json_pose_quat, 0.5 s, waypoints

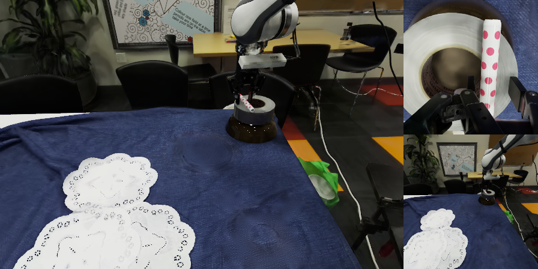R 596 -386 127, 0 0 -100, 86 52 0, 43. Camera 502 354 479, 27 -78 -56, -95 -32 -2
{"arm": {"position": [0.596, -0.386, 0.127], "rotation": [0.000, 0.492, 0.870, 0.002], "gripper": 0.043}}

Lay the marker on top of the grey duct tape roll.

{"arm": {"position": [0.595, -0.385, 0.155], "rotation": [-0.002, 0.492, 0.870, -0.001], "gripper": 0.082}}
